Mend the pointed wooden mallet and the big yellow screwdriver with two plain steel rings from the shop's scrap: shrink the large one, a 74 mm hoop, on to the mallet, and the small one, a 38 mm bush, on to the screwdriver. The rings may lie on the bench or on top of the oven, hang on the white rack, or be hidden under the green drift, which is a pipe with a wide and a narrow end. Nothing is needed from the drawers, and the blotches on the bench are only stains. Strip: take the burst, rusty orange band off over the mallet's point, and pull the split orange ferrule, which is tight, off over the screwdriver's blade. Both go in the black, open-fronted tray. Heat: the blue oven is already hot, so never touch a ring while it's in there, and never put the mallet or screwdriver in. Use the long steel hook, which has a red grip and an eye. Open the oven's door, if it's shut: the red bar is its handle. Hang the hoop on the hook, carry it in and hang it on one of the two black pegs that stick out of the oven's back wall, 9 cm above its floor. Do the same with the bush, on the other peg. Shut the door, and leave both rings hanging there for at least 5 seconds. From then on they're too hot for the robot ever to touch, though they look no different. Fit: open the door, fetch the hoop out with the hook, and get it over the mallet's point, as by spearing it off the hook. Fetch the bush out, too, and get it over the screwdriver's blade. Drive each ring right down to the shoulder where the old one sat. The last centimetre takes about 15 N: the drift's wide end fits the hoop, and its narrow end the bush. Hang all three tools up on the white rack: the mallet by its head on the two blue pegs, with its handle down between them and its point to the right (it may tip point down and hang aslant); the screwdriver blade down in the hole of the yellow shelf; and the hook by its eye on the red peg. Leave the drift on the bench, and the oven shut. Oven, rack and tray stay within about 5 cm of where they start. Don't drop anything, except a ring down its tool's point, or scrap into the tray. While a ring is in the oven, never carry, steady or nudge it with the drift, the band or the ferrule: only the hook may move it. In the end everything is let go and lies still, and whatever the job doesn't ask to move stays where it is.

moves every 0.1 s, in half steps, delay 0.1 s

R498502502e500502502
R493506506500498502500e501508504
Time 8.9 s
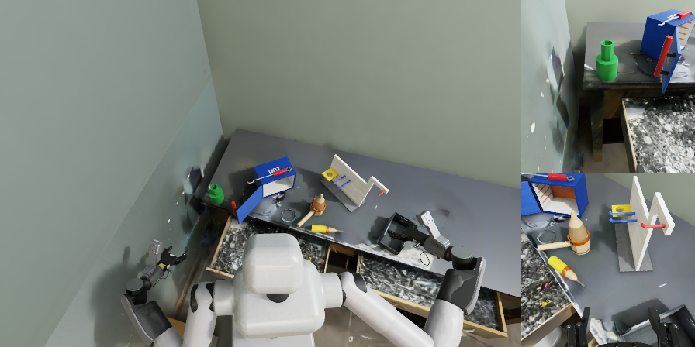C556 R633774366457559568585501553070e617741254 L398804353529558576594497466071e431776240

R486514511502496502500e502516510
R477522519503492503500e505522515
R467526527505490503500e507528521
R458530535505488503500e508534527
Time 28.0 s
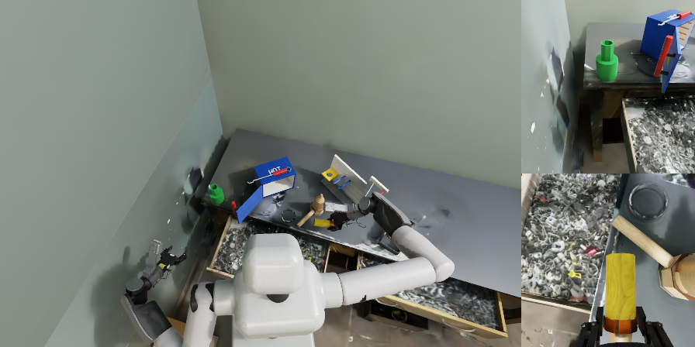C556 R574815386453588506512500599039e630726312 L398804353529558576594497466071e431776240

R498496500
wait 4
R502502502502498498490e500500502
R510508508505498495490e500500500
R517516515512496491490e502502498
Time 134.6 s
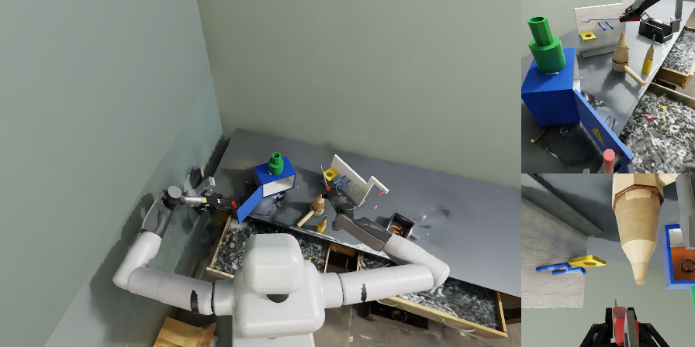C556 R571784419494558581400500493018e630733309 L454788404577560521526500403048e382741310

L527520502
L525520503
L525520501
L525520503
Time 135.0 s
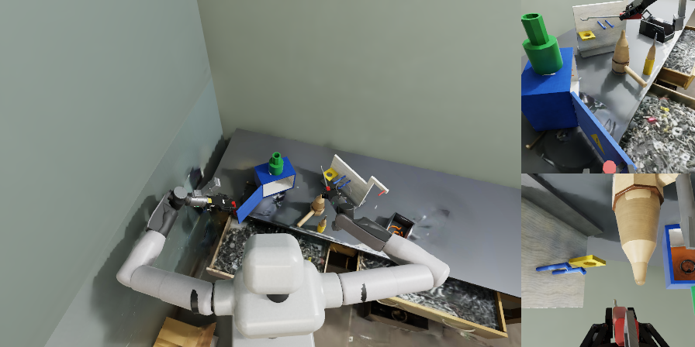C556 R571784419494558581400500493018e630733309 L458792405577560521526500403048e384743313

L516514501498500500460
L505506497498500500460
L500502498500500500465
L500502498500500500484
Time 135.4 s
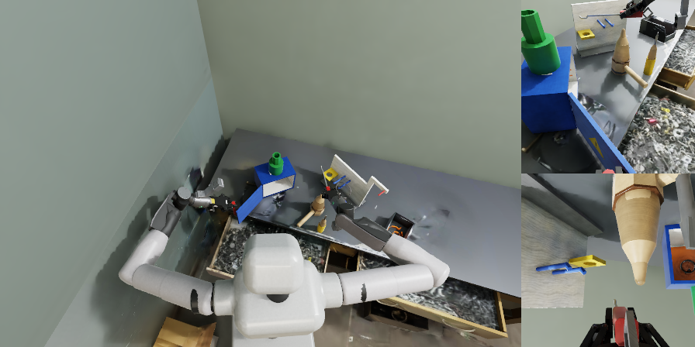C556 R571784419494558581400500493018e630733309 L461794405577560520526500403017e384744314

L500502498500500500484
L500502498500500500483
L508502490
L517502482
L524502477498504500490
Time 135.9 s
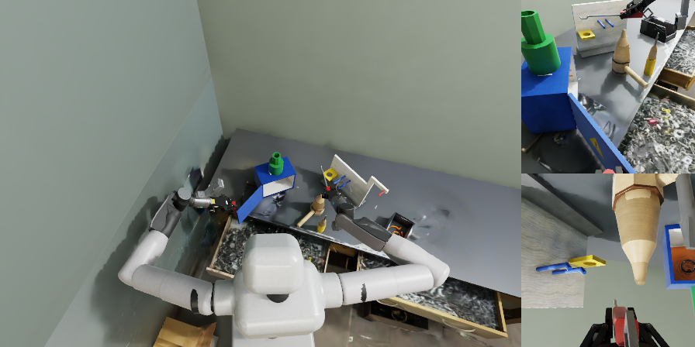C556 R571784419494558581400500493018e630733309 L462794404577560521526500404017e384744313

L526502476
L526502478
L528502478
L528502478
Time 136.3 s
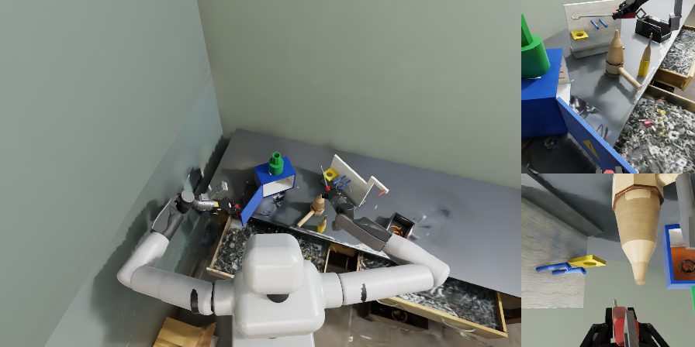C556 R571784419494558581400500493018e630733309 L466794400577561520525500403016e384743312

L526502478500504500490
L530502479
L531502481
L533500481
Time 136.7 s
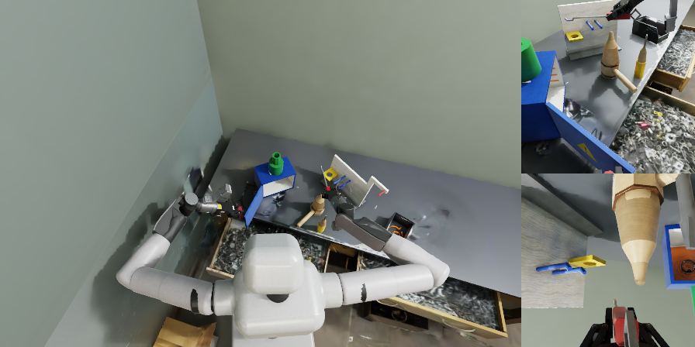C556 R571784419494558581400500493018e630733309 L470794397577561519524500403017e383743311

L533500483
L533500483
L533500483
L535500482
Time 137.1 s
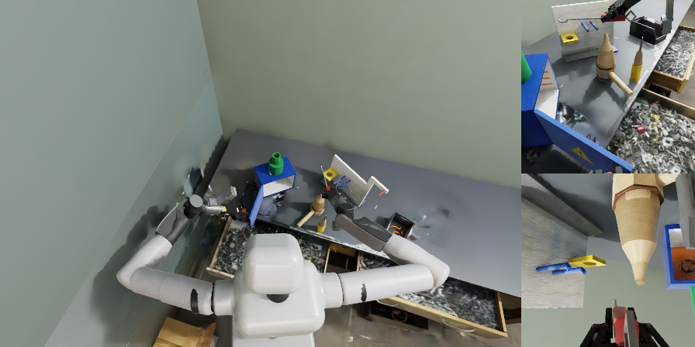C556 R571784419494558581400500493018e630733309 L475794394577561519524500403017e383744311

L532500485
L532500487
L532500489
L535500491
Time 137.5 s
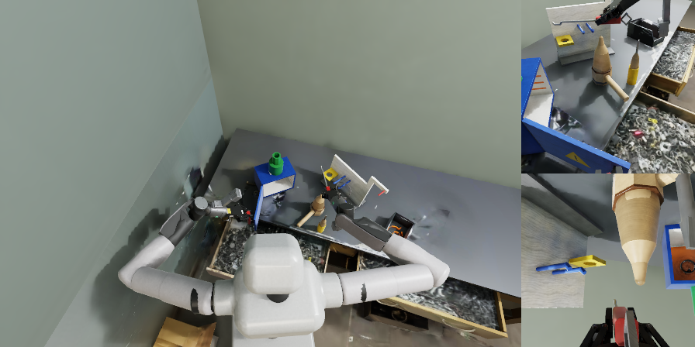C556 R571784419494558581400500493018e630733309 L481794392577561519524500403018e384745312

L535500493
L533500493500498498490
L531500493
L531500493
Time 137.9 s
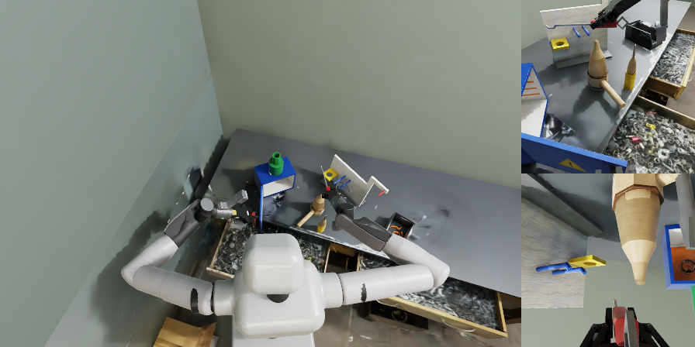C556 R571784419494558581400500493018e630733309 L487794390577561519524500403017e385746314

L527500494
L528500496
L533500499500498500490
L535500501
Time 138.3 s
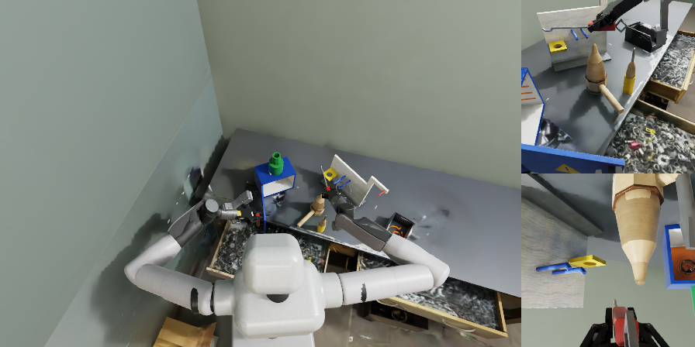C556 R571784419494558581400500493018e630733309 L492794390577561520525500403017e386748316

L531500502
L529500502500498500490
L529500502
L531498504500496500490
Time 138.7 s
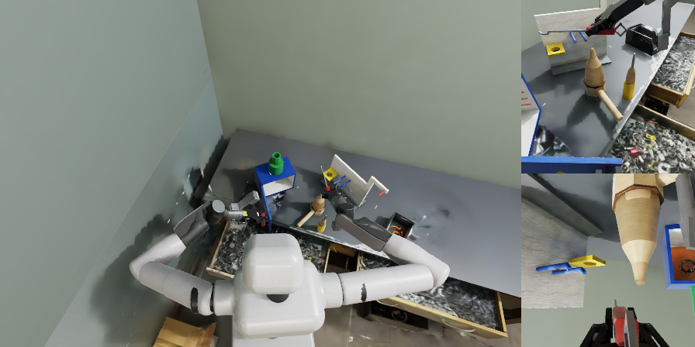C556 R571784419494558581400500493018e630733309 L499794389577561521526500403017e389751319

L527498502
L528498504
L530498508500496500490
L531498510
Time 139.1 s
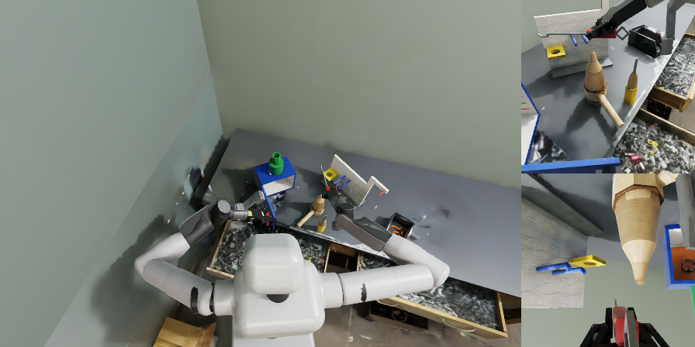C556 R571784419494558581400500493018e630733309 L504794390576561522528500404017e391753322

L529498510500496498490
L529498510
L529498512500496500490
L529500512
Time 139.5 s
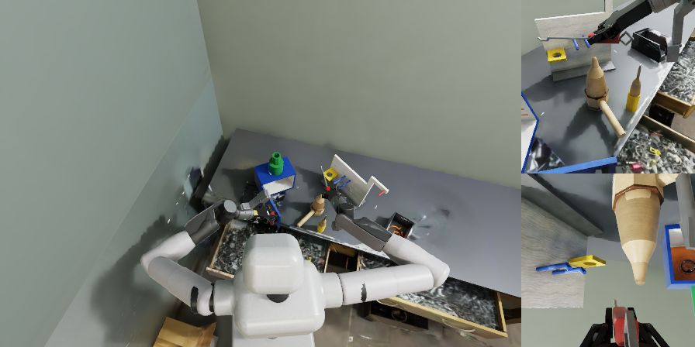C556 R571784419494558581400500493018e630733309 L510794392576561524531500405017e395756326

L527498511500496500490
L525498513500496500490
L526498515500496498490
L526498517500494498490
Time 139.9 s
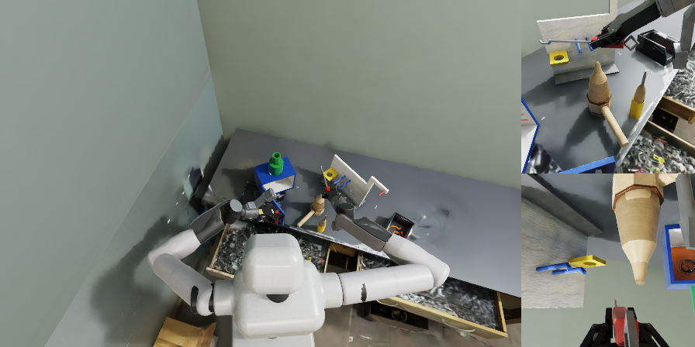C556 R571784419494558581400500493018e630733309 L515794394575561526533500406017e399758329

L526498519500494500490
L526498519500494500490
L525498519
L525498519500496500490
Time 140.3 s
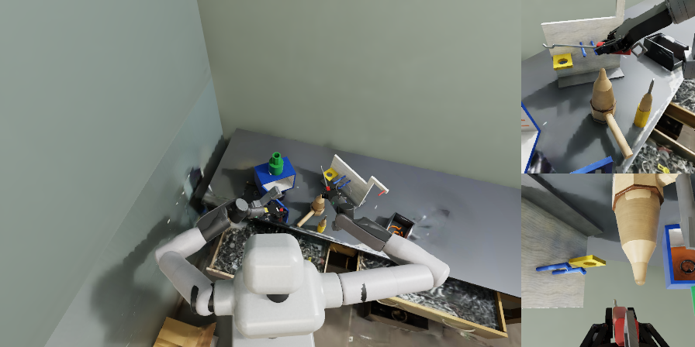C556 R571784419494558581400500493018e630733309 L520794397574561529537500407018e404761333

L522500518500494500490
L521498520500494500490
L521498522500494498490
L521498524500494498490
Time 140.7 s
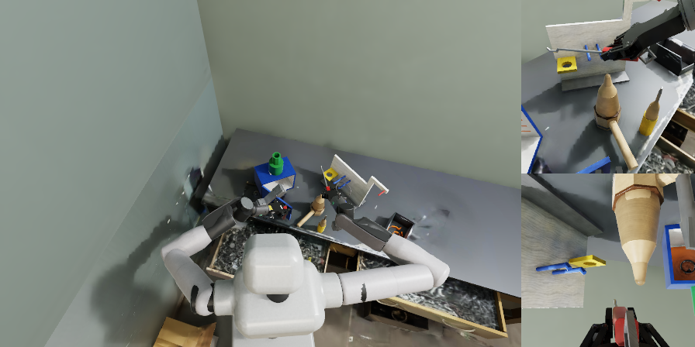C556 R571784419494558581400500493018e630733309 L525794400573561532540500408018e408763335

L519500524500492500490
L520500526500492500490
L520498526500494500490
L520498526500494500490
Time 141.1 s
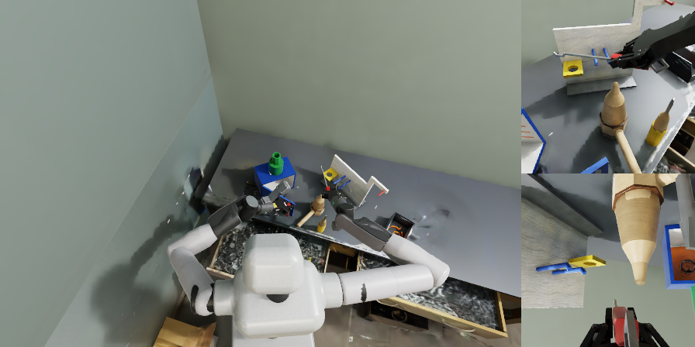C556 R571784419494558581400500493018e630733309 L529794404572560535544500410017e414765338

L517498523500494500490
L516498525500492500490
L514498528500492500490
L514498530500492500490e522494516
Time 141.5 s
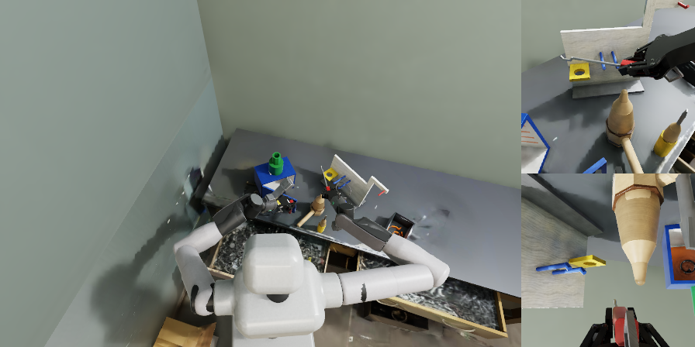C556 R571784419494558581400500493018e630733309 L533794408570560538548500412017e419766341

L512498530500492500490e520494516
L513498532500492500490
L513498532500492500490
L513498532500492500490
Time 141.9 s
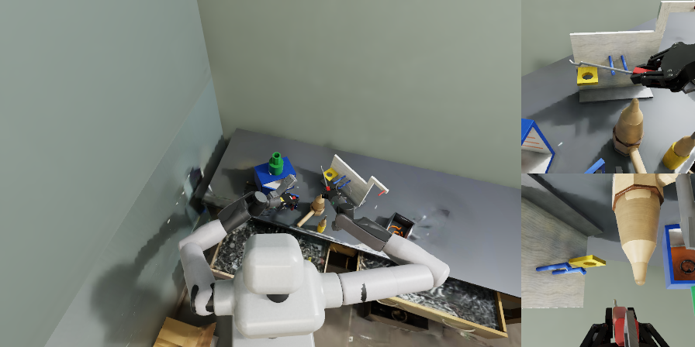C556 R571784419494558581400500493018e630733309 L536794414568560542552500415017e423766343

L510498529500492500490
L508498529500492500490
L507498531500490500490
L505498534500490500490
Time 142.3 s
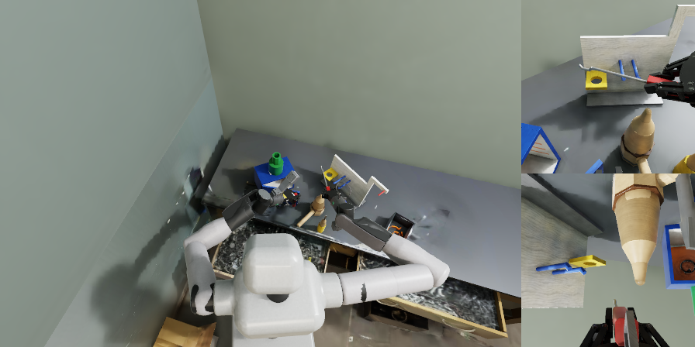C556 R571784419494558581400500493018e630733309 L538794419566560545557500418016e428767345

L505498534500490500490
L505498534500490500490
L506498536500490500490
L504498536500490500490e519488514
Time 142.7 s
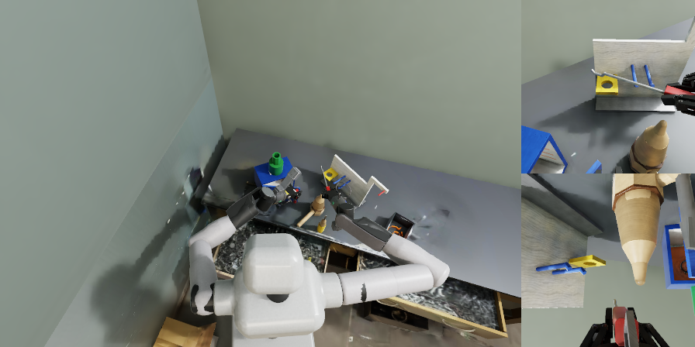C556 R571784419494558581400500493018e630733309 L540794424563560549562500421017e433767346

L503498532500490500490e517488513
L501498533500490500490
L499498533500490500490
L499498533500490500490
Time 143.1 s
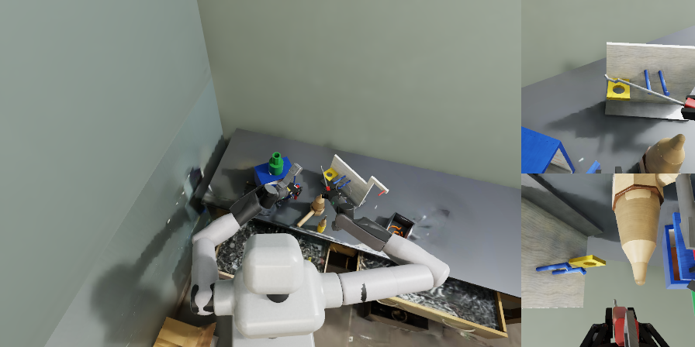C556 R571784419494558581400500493018e630733309 L541794430559560553567500426017e436766348

L496498531500490500490
L496498529500492500490
L496498528500492500490
L495498526500492500490
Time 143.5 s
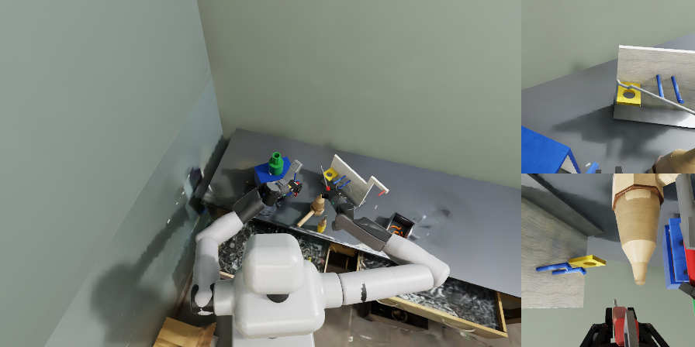C556 R571784419494558581400500493018e630733309 L541794435556561556571500429017e440766349

L494498522500492500490
L496498521500494500490
L496498519500494500490e504486509
L496498519
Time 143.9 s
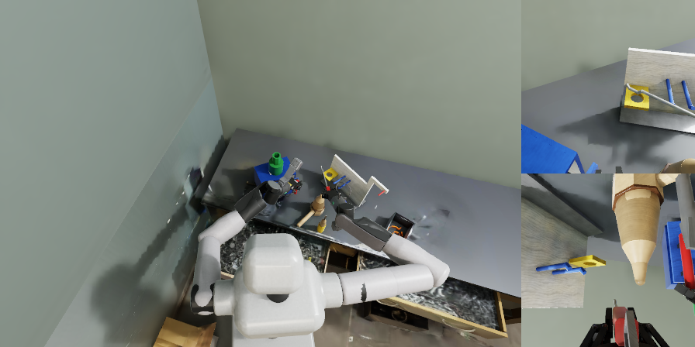C556 R571784419494558581400500493018e630733309 L541794438554561559574500432017e442765350

L495498515500496500490
L497498515
L497498515500494500490
L495498515
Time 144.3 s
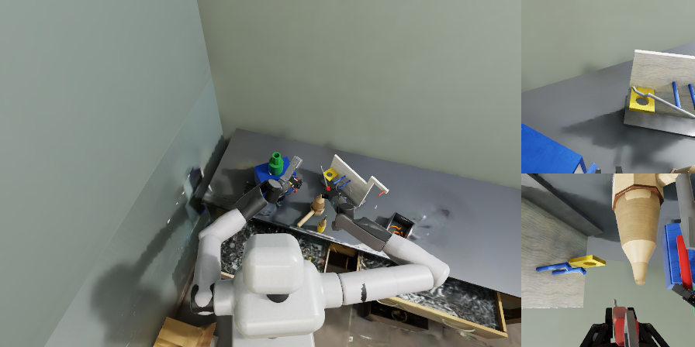C556 R571784419494558581400500493018e630733309 L540794441552561560575500434017e443763351

L497498513
L497498513500496500490
L495498513
L495498513500494500490e499488506
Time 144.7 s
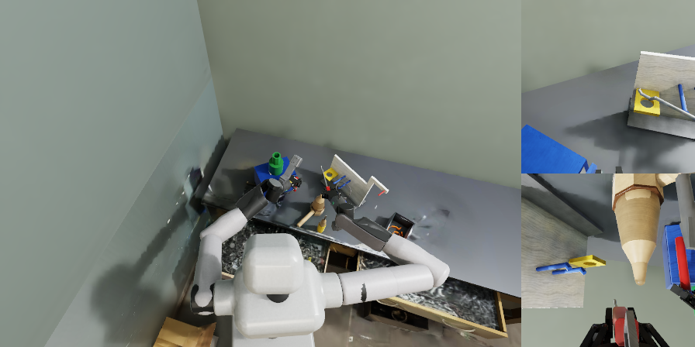C556 R571784419494558581400500493018e630733309 L540794442551561561577500436017e444763352

L495498513e500486508
L497498513
L495498513502496500490
L496498511
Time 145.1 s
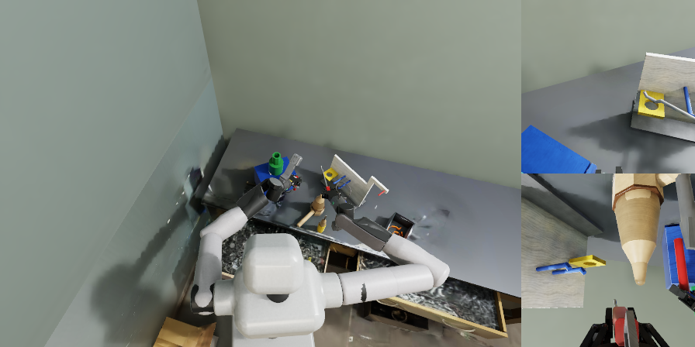C556 R571784419494558581400500493018e630733309 L540794444550561562578500437017e445761352

L497498507
L495498507
L495498507
L497498507
L497498507
L495498507
L495498507
L495498507
L497498507
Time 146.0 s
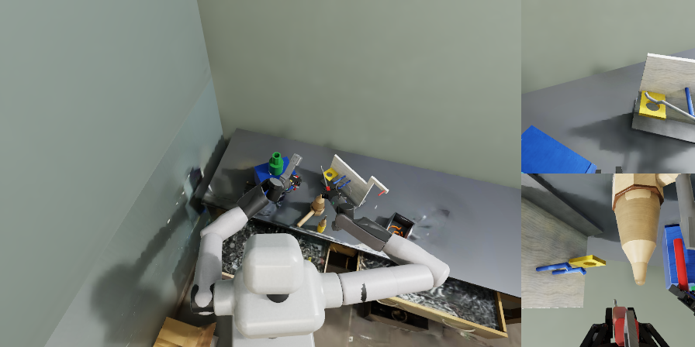C556 R571784419494558581400500493018e630733309 L540794444549561562578500438017e445761352

L497498507
L495498507
L495498507
L495498507
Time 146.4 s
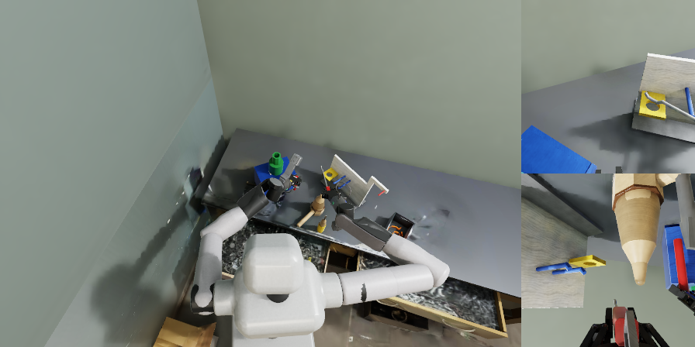C556 R571784419494558581400500493018e630733309 L540794444549561562578500438017e445761352

L497498507
L497498507
L495498507
L495498507
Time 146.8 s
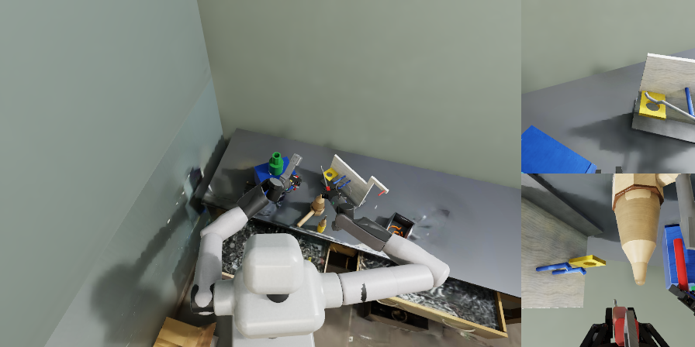C556 R571784419494558581400500493018e630733309 L540794444549561562578500438017e445761352

L495498507
L497498507
L497498507
L495498507
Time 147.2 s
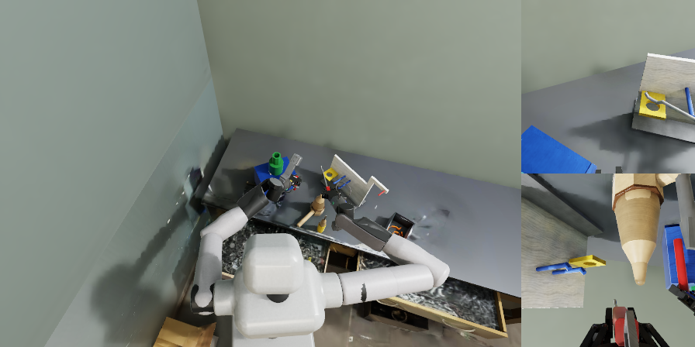C556 R571784419494558581400500493018e630733309 L540794444549561562578500438017e445761352

L495498507
L495498507
L497498507
L497498507
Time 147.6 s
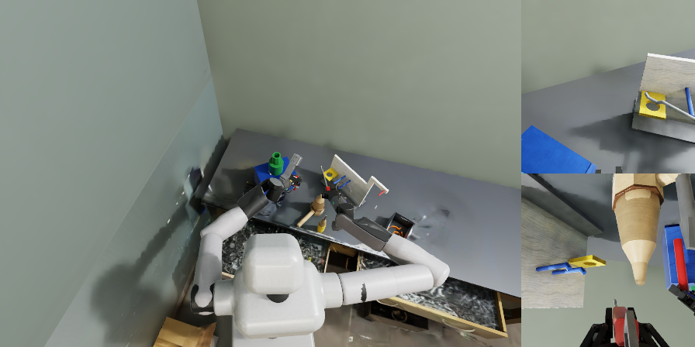C556 R571784419494558581400500493018e630733309 L540794444549561562578500438017e445761352

L495498507
L495498507
L495498507
L497498507
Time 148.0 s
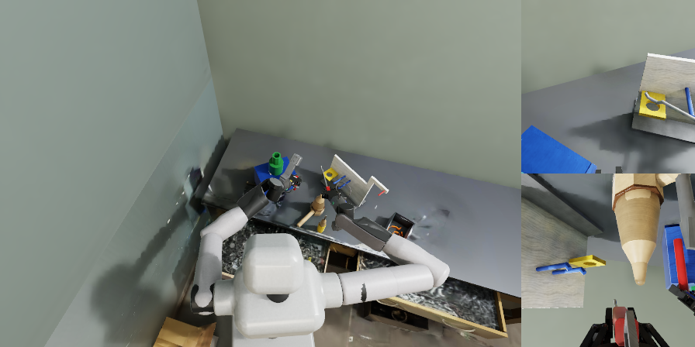C556 R571784419494558581400500493018e630733309 L540794444549561562578500438017e445761352

L497498507
L495498507
L495498507
L495498507
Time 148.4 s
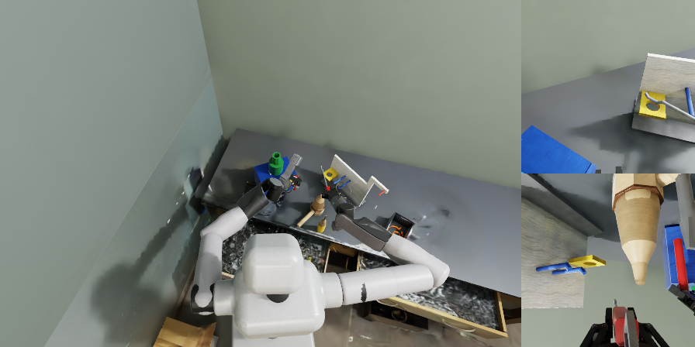C556 R571784419494558581400500493018e630733309 L540794444549561562578500438017e445761352

L497498507
L497498507
L495498507
L495498507
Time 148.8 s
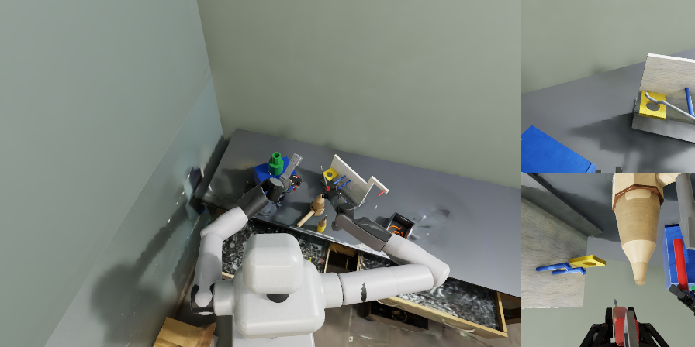C556 R571784419494558581400500493018e630733309 L540794444549561562578500438017e445761352

L495498507
L497498507
L497498507
L495498507
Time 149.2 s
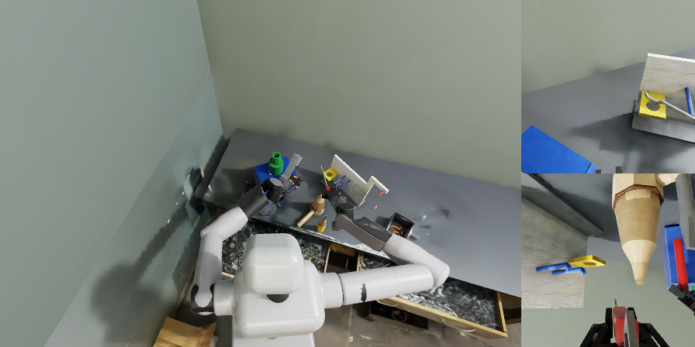C556 R571784419494558581400500493018e630733309 L540794444549561562578500438017e445761352

L495498507
L495498507
L497498507
L497498507
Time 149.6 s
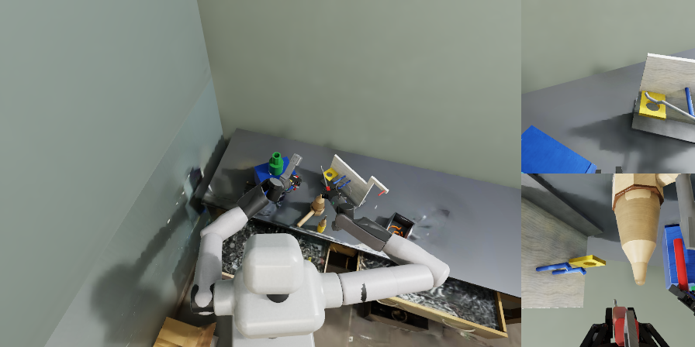C556 R571784419494558581400500493018e630733309 L540794444549561562578500438017e445761352

L495498507
L495498507
L495498507
L497498507
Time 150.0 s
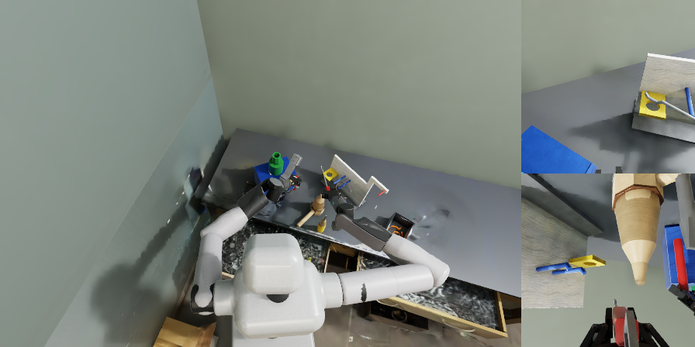C556 R571784419494558581400500493018e630733309 L540794444549561562578500438017e445761352

L497498507
L495498507
L495498507
L495498507
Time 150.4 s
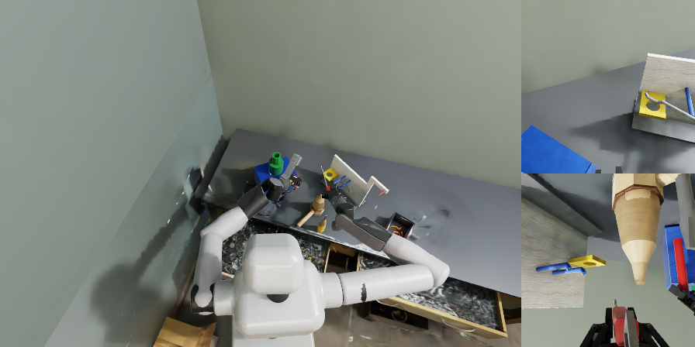C556 R571784419494558581400500493018e630733309 L540794444549561562578500438017e445761352

L497498507
L497498507
L495498507
L495498507
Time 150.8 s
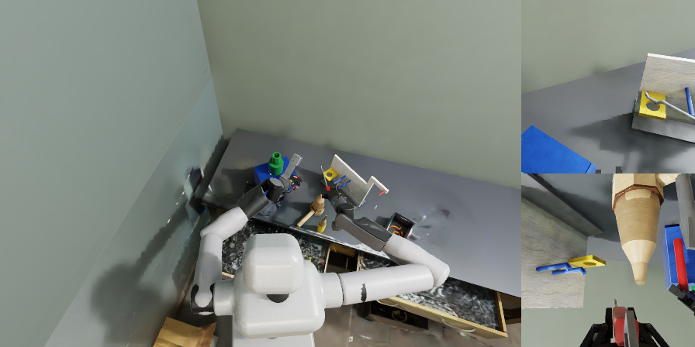C556 R571784419494558581400500493018e630733309 L540794444549561562578500438017e445761352

L495498507
L497498507
L497498507
L497498495500502500490
L498498482500506500490
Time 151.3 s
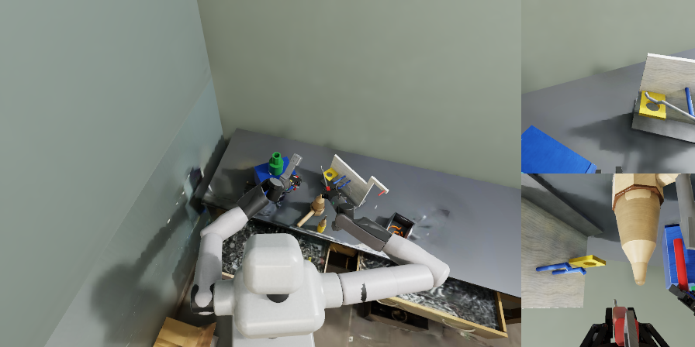C556 R571784419494558581400500493018e630733309 L540794444550561562578500438017e445762352

L500498473500510500490
L500498473500510500490
L499498474500510500490
L500498473500512500490
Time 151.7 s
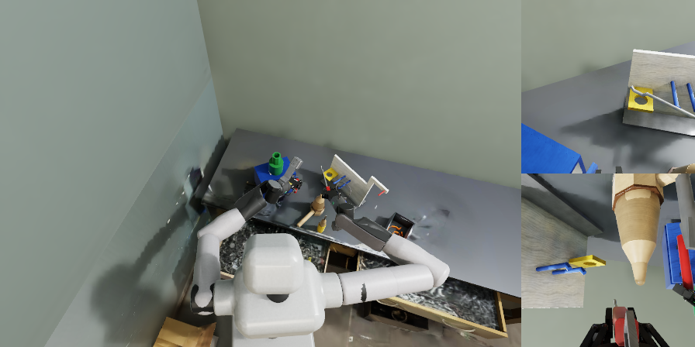C556 R571784419494558581400500493018e630733309 L541794439554561559574500433017e441762352

L500498471500512500490
L499498478500508500490
L497498476500508500490
L496498472500508500490
